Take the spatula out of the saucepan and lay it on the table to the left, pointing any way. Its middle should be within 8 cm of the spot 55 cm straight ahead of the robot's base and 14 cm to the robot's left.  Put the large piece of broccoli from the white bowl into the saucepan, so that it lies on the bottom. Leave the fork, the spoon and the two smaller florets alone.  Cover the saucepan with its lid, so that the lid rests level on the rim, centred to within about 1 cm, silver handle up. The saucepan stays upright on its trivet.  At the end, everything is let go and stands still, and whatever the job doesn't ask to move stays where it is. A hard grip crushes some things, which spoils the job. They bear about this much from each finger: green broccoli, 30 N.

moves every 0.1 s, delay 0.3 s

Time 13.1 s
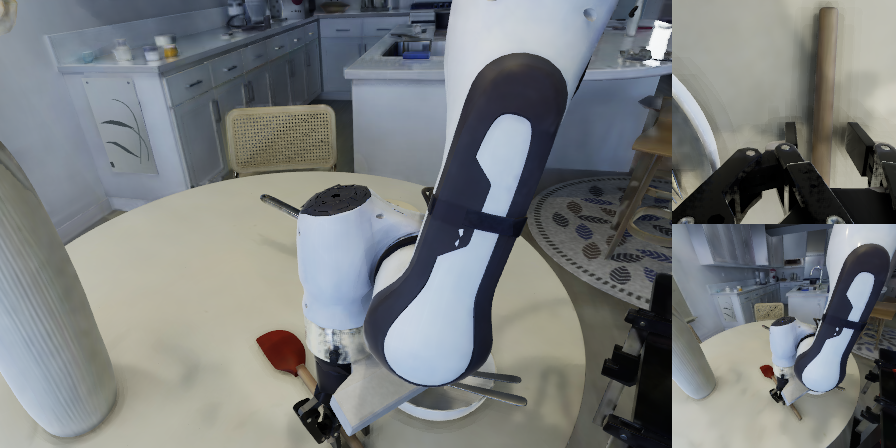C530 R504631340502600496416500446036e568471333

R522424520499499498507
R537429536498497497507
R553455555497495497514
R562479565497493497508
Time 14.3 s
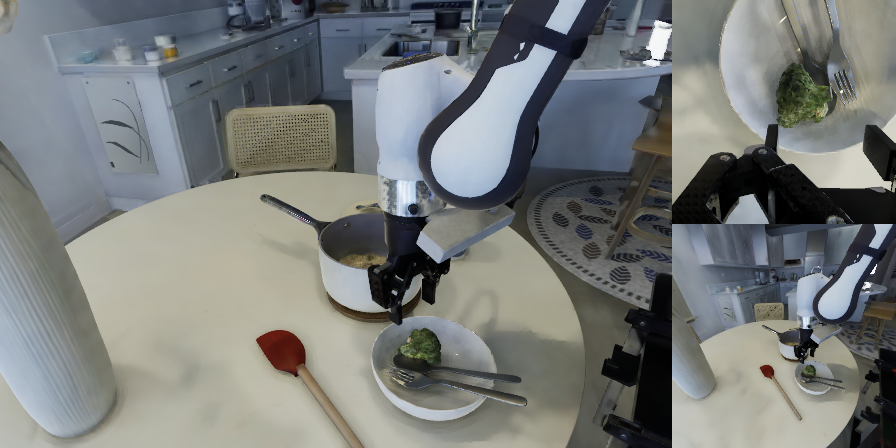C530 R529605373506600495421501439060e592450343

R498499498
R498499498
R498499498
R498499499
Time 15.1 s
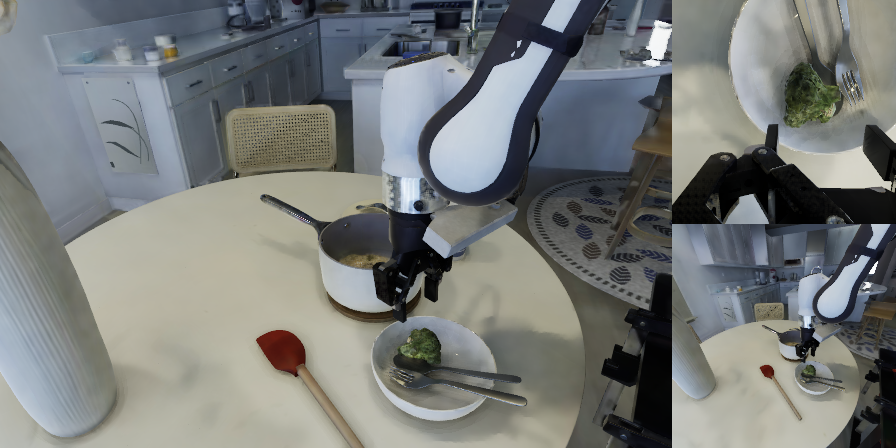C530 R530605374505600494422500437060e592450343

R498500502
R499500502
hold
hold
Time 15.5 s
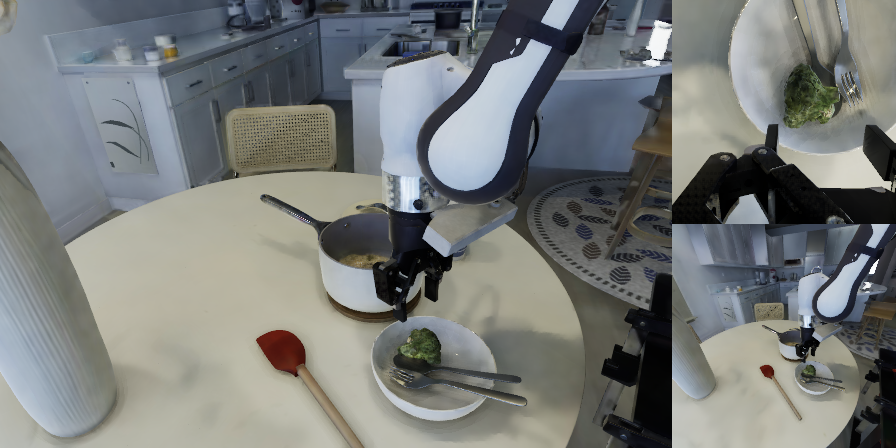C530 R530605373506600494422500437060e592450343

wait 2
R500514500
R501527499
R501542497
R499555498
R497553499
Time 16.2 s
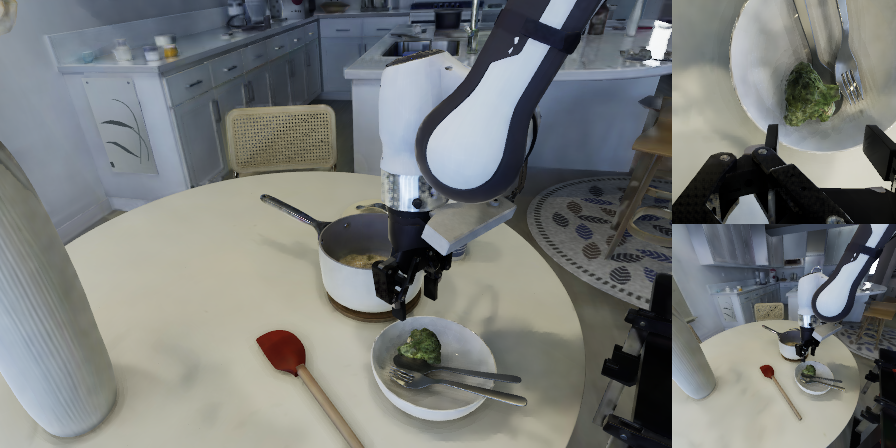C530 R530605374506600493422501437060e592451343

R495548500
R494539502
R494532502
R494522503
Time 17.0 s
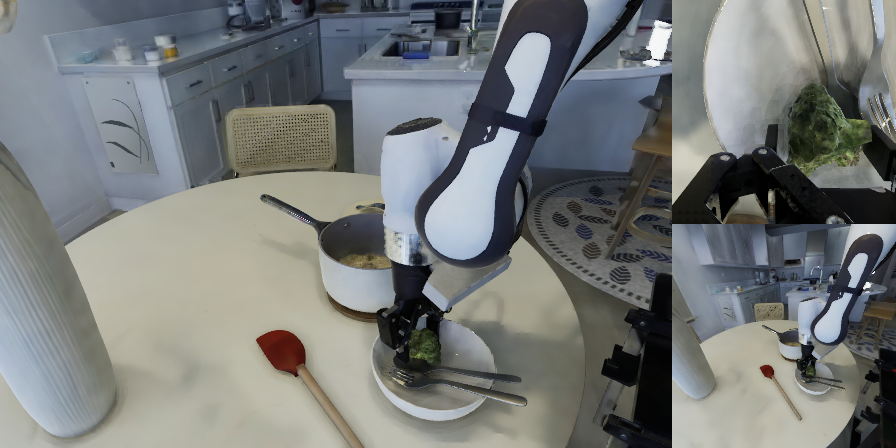C530 R532624372507599492422501437060e582462349

R496506501502500502487
R498506501501501501489
R499505500
R500504500
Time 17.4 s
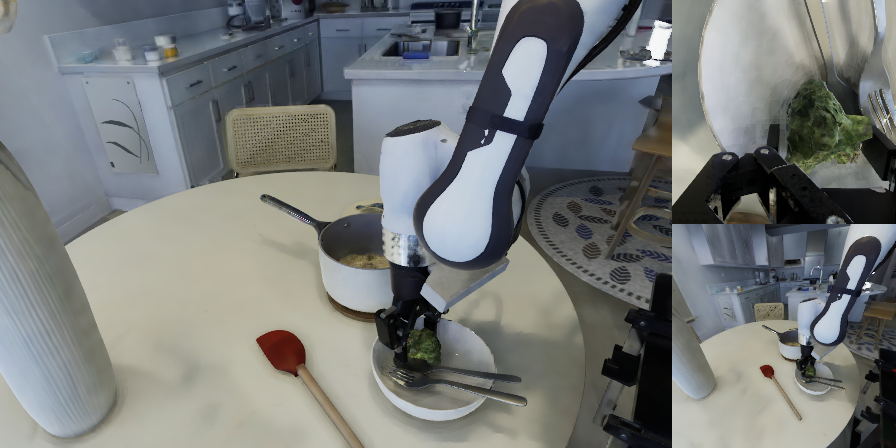C530 R531625372506600493422500437054e582463350

R500503500
R500502499
R501502499
hold
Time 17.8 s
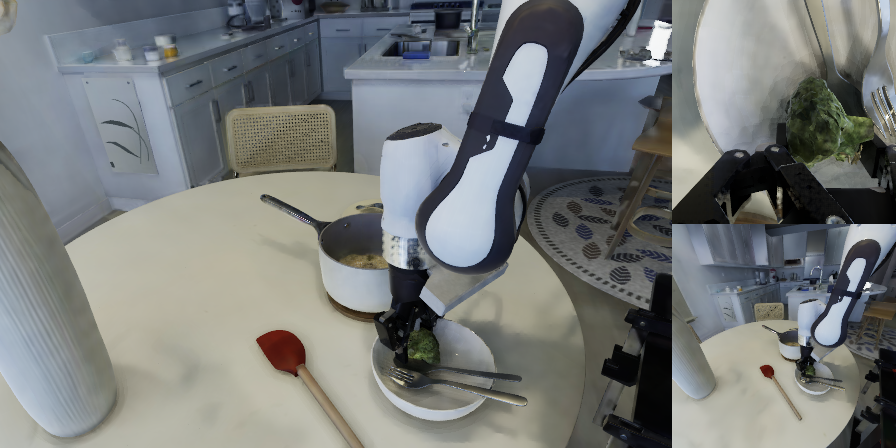C530 R531626373505600493422500437048e581464350

hold
hold
hold
hold
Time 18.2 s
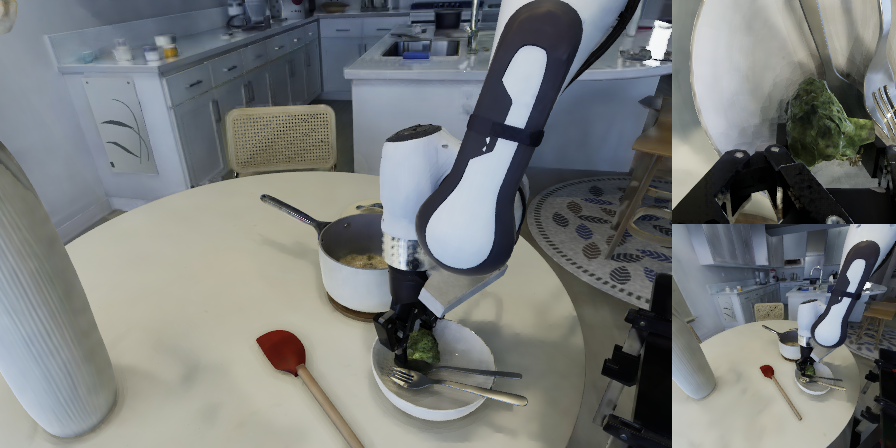C530 R531626372505600493422500438048e581464350

hold
R500493500
R500487500
R500476500
R500466500
R501453499
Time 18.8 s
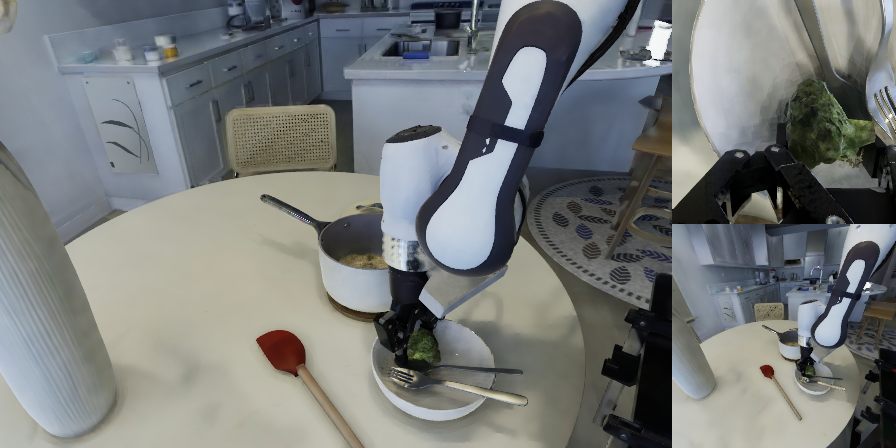C530 R531626372506600493421500438048e581464350

R503444498
R505444496
R508449494
R510462493
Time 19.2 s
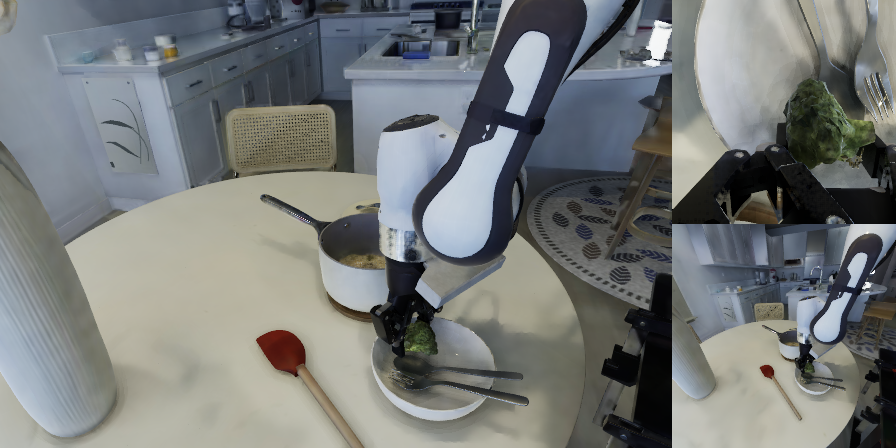C530 R529622374505600494422500438048e583461349

R510474492
R510483491
R508487492
R507487492
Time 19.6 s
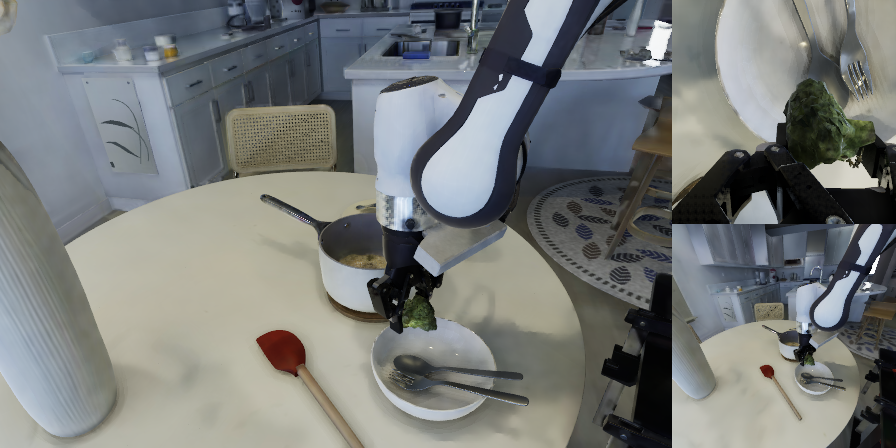C530 R529611375505600494422501438048e588455346

R506487493
R505487494
R504489496
R503493498
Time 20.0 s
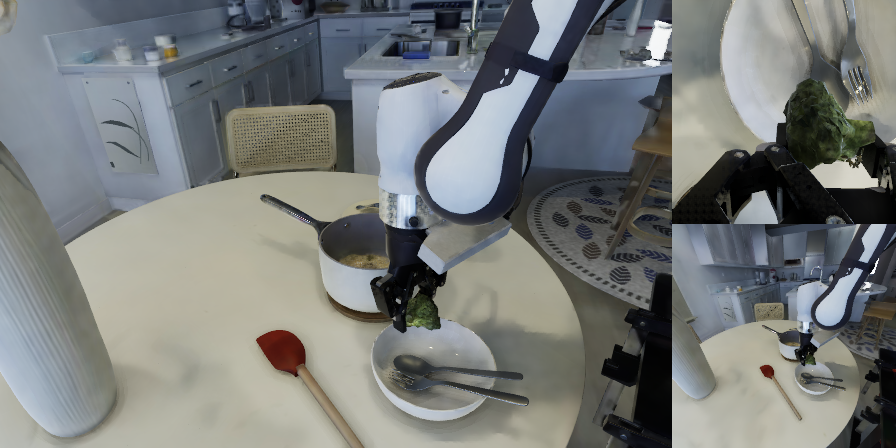C530 R530610374506600494422501438048e589454345

R501497499
hold
R499503501
R499503501
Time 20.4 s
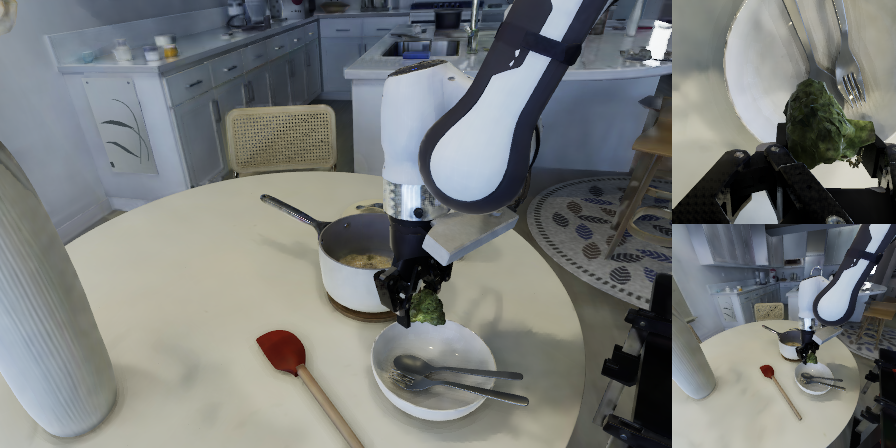C530 R531607372506600493421500439048e591451343

R499503501
R498503501
R498503501
R498503501
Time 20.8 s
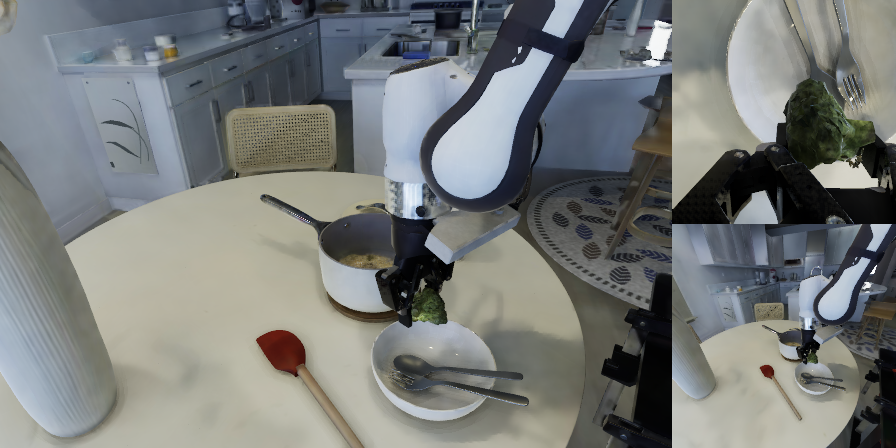C530 R531606372506600493421500438048e592451343

R498503501
R498503501
R498503501
R497502501
R497501502
R497501502
R497500502
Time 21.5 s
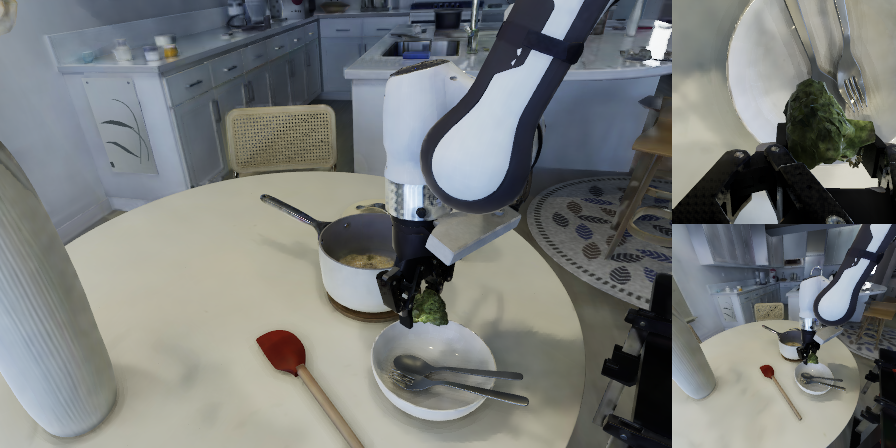C530 R532607372506600493422500438048e591451343

R498500501
hold
hold
hold
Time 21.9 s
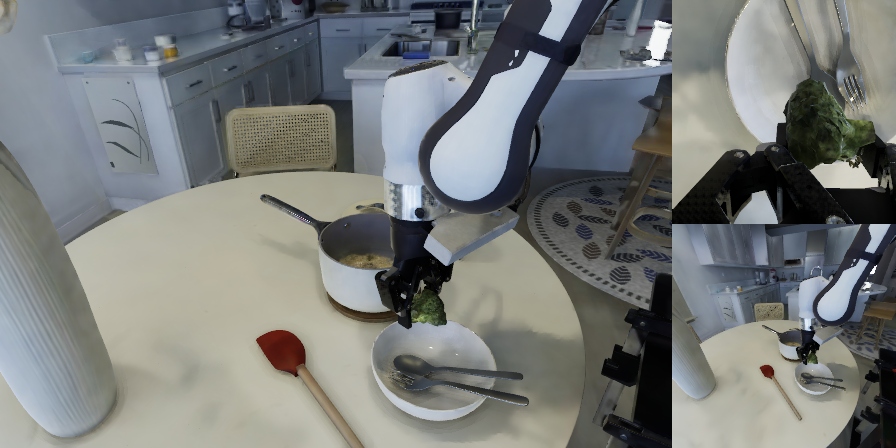C530 R531607372506600493422500438048e591451344

hold
R499486503
R499473507
R497452519
R497434529
R493437550501510500500
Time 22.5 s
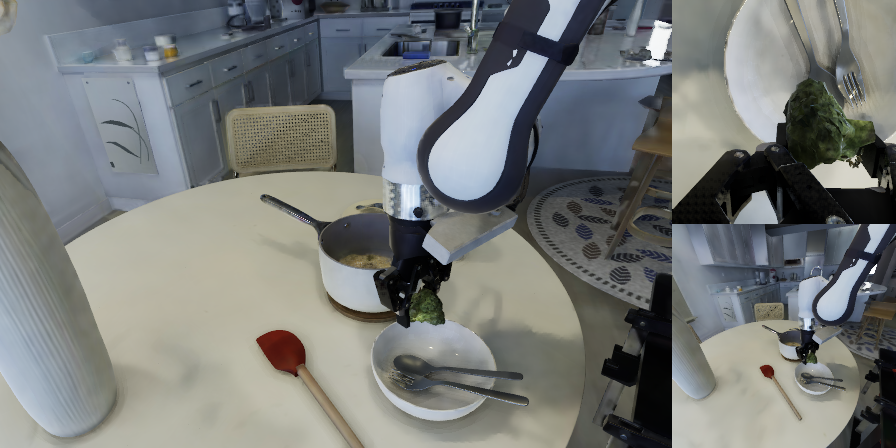C530 R530607373505600493421500438048e592451343

R490448566501519500500
R488469578501526500500
R486487585501529499500
R483502585501531499500
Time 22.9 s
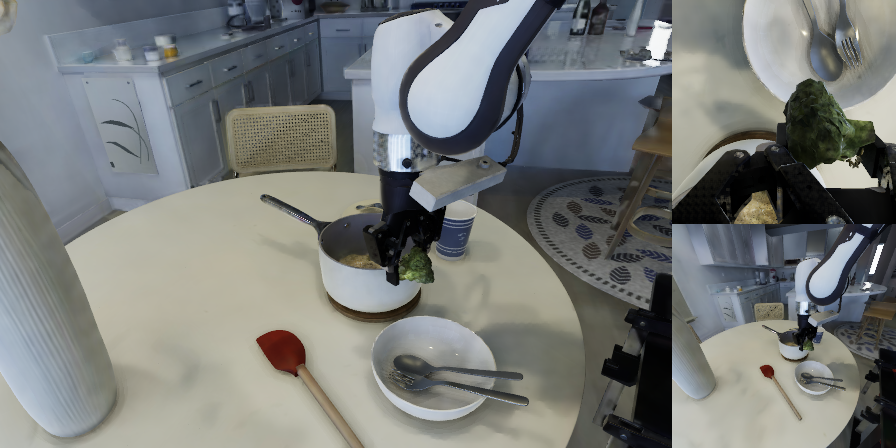C530 R527592384504600494419499442048e596447342

R479512584500531498500
R480530567499525498500
R482544551499518498500
R487558530499511498500
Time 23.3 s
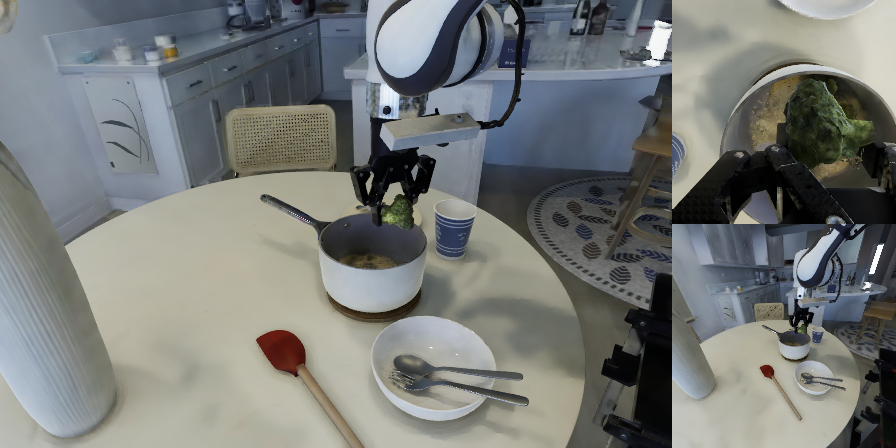C530 R524585409500600496406499465048e596451348

R491565515499507498500
R492566508500505499500
R494564506501504499500
R494554506502503499500
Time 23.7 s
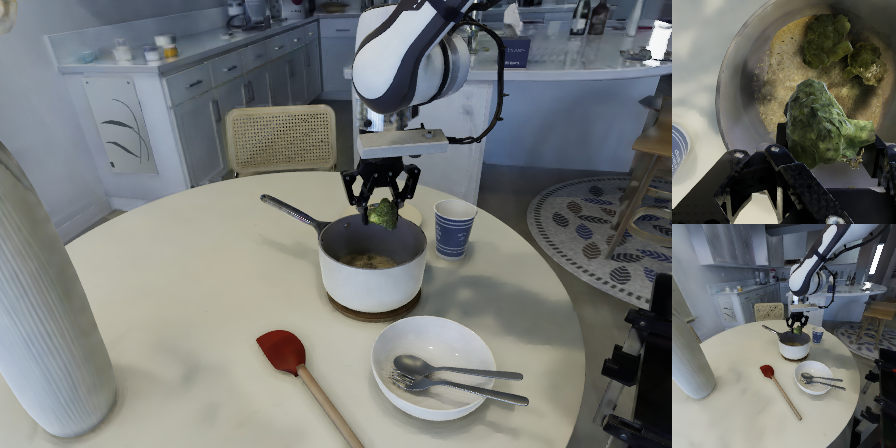C530 R521597423500600494402499481048e589463358

R494544506502503500500
R493532506502503500500
R493524506502503500500
R494514505502503500500
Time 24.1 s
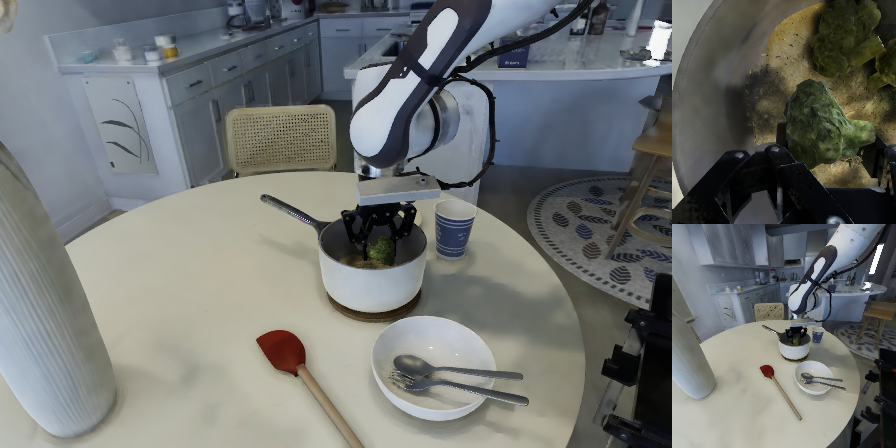C530 R521616423501600493402500482048e584474363

R494506505501503500500
R495501504501503500513
R495498503501503500513
R496498502501502499511
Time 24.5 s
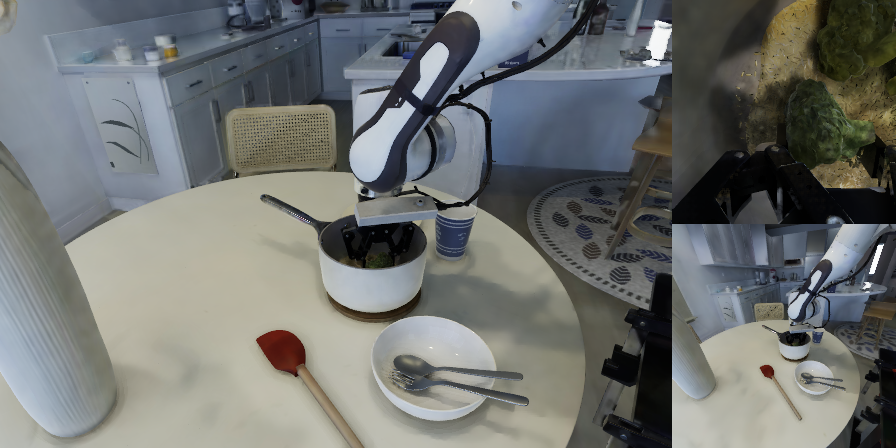C530 R520624424501600494402500482048e582480366

R497499501
hold
hold
hold
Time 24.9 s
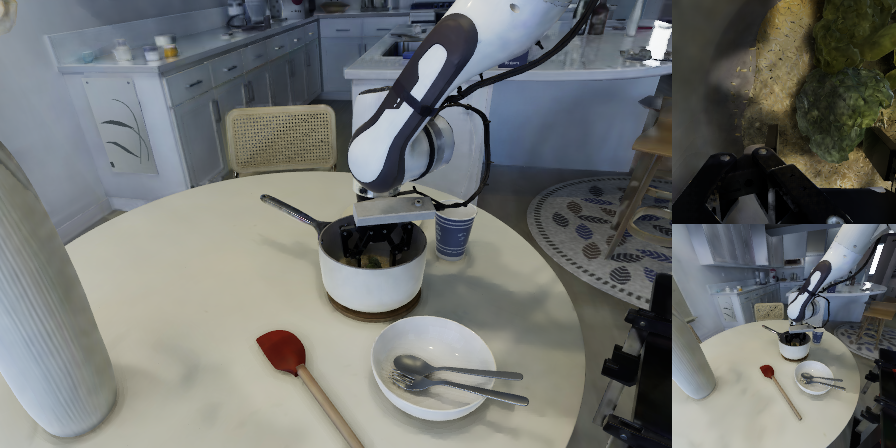C530 R519624425500600494401499483060e581481366

R502500501
R503500501
R503500501
R502500501
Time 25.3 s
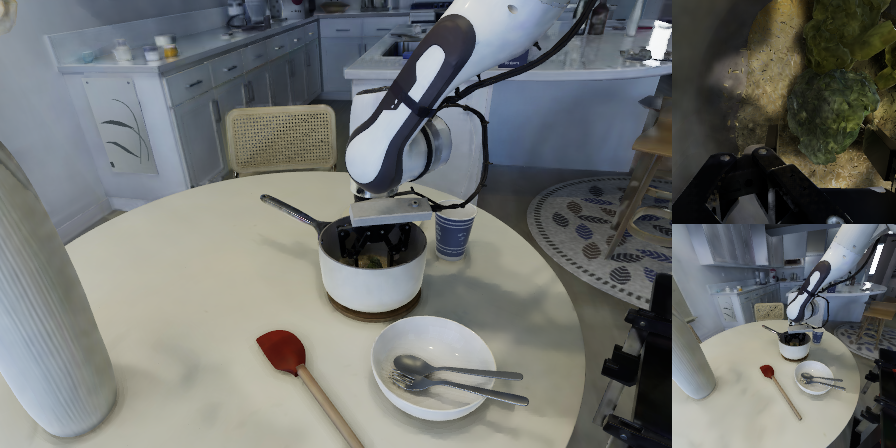C530 R518624425500600495401499485060e581481365

hold
hold
hold
hold
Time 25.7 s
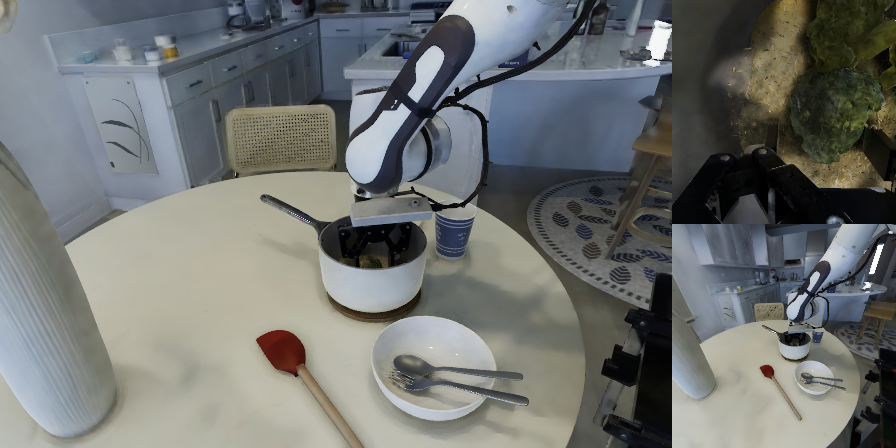C530 R519624425501600495401500485060e581482365

R500488500
R500476500
R501457499
R502442498
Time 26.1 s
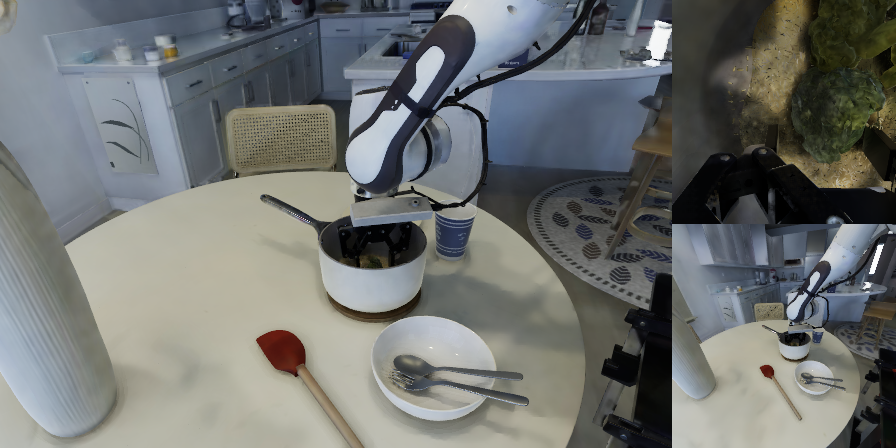C530 R519624425501600495401500484060e581481365

R504431496
R506427493
R510437489502489501500
R512449487504478502500
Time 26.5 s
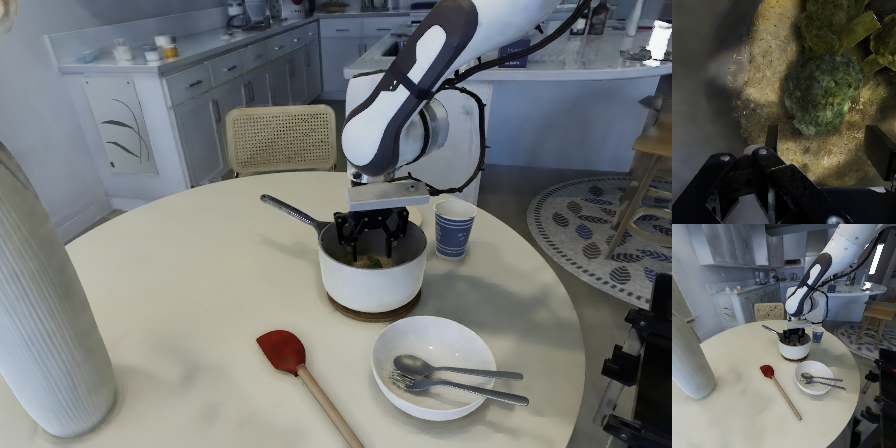C530 R517616427501600495401500484060e582477364

R513459484505468503500
R513463483505463503500
R511466484505464504500
R510468486505466505500
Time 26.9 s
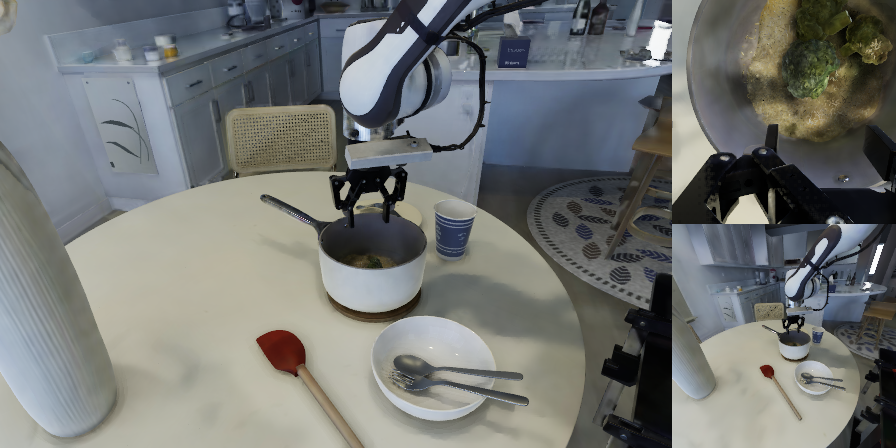C530 R516598428501600498404501474060e586467360

R510473488504472505500
R509478489503477504500
R509485490502484503500
R507490490502490503500
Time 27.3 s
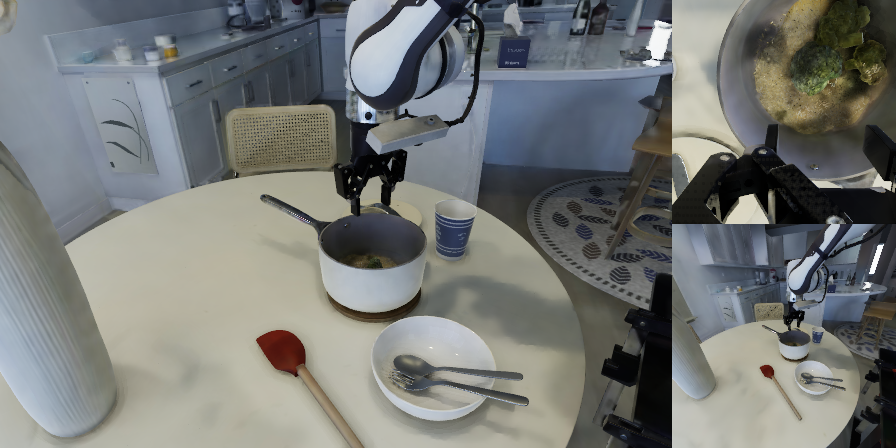C530 R517589426499600503417501444060e591460356

R506494491501493503500
R505495492501495503500
R505495493501496503500
R505495493501496503500
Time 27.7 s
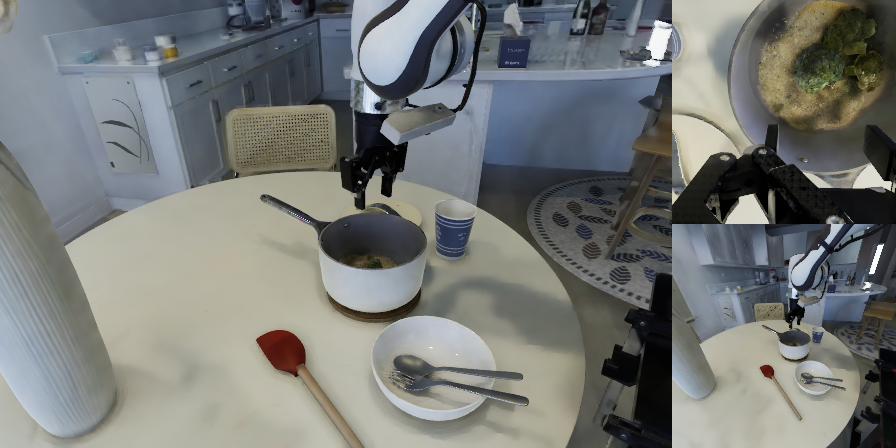C530 R518586426498600505425502434060e593457355

R506495493500497502500
R506497494
R504499495
R502501497
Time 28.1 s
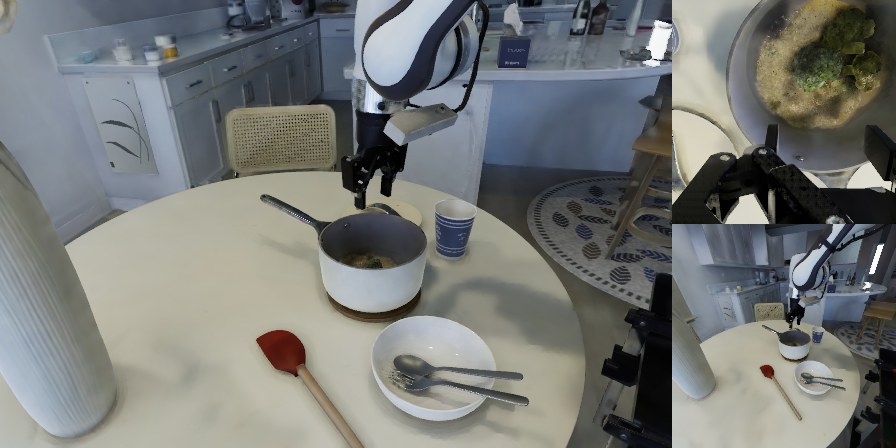C530 R518585425496600506427501432060e594456355

R500502499
R498502500
R498501501
R498501502
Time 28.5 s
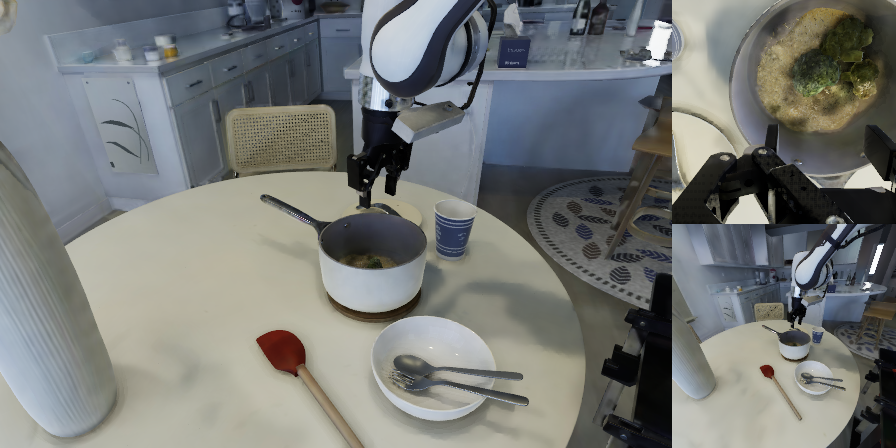C530 R520584423495600505428501430060e596454354

R498501502
R498501502
R498501502
R498501502
R498501502
R499502513501500501500
R501503525502499502500
R504505544503498503500
R507508559504497504500
R509511573505496505500
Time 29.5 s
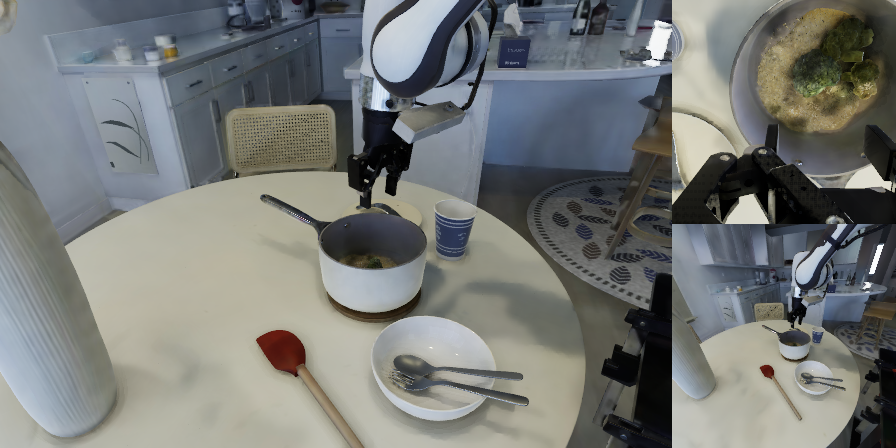C530 R520584424495600506428500430060e596455354

R508513580506496506500
R507517583506495506500
R505520584507495506500
R502528581505495505500
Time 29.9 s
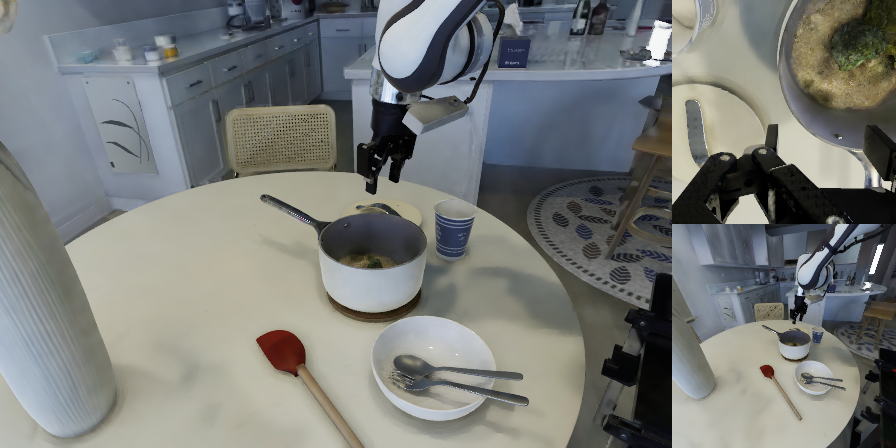C530 R524584440491599510430501429060e598458360

R499535578504496504500
R496540568502497503495
R495543560501498502495
R493539545500499502495
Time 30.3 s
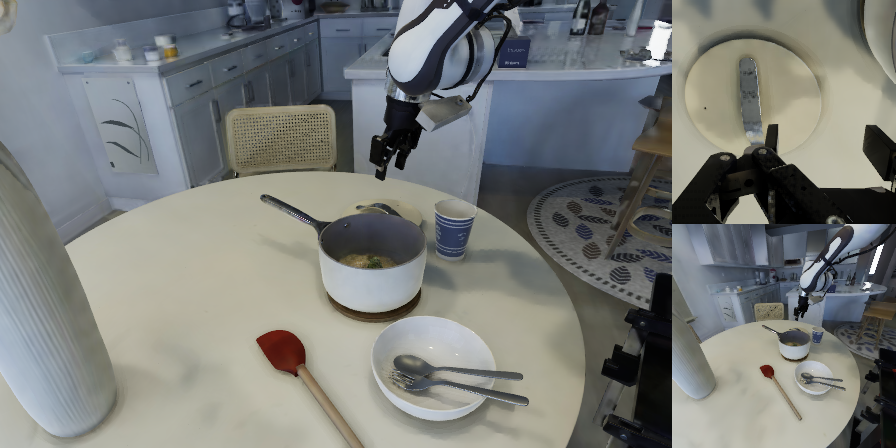C530 R529589464486598516433503426060e599468370

R492532535
R490521522
R490511513
R491504507
